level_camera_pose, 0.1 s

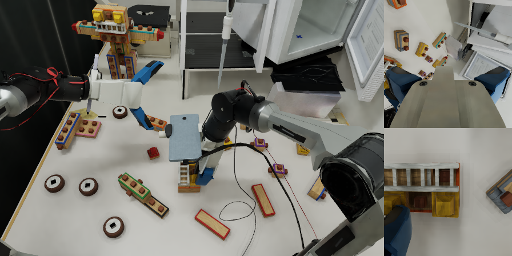R 49 645 387, -21 98 -2, -2 1 100, 16. L -65 487 540, 80 43 41, 15 -81 56, 47. Camera 705, 4 75 66, 100 -5 0
R512661347479598498498501600016 L484622385580543541515419556047

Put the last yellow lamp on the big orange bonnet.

R512660347478598498497501600000 L484622385580543541515418556048
